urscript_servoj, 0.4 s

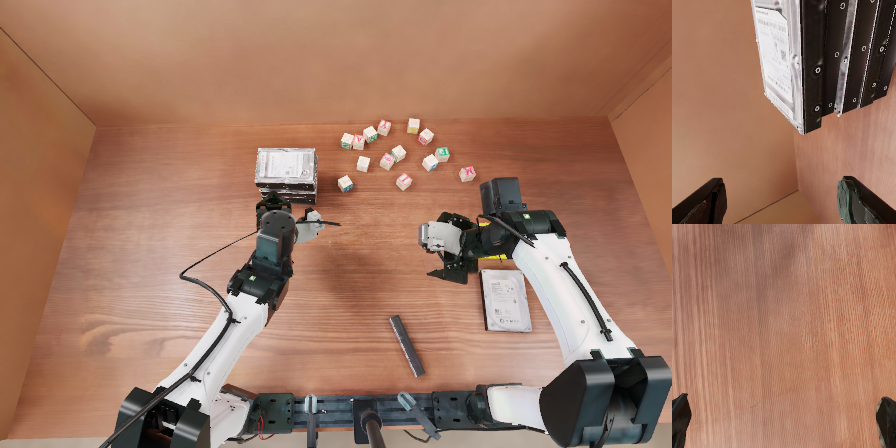R joints 2 90 70 -59 -30 -80, 310 -154 153, 13 50 -86, 99 -12 9, 91. L joints -19 81 44 7 -26 87, 405 187 191, 88 15 -44, -46 11 -88, 50. Camera 74 56 881, 38 0 -92, -1 -100 0
servoj([0.0348, 1.5724, 1.2211, -1.0327, -0.5179, -1.3965]) # right
rq_move(1) # right
servoj([-0.3359, 1.4059, 0.7651, 0.1199, -0.4464, 1.5223]) # left
rq_move(116) # left

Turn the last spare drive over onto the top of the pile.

rq_move(0) # right
servoj([-0.3315, 1.4280, 0.7203, 0.0836, -0.4294, 1.5336]) # left
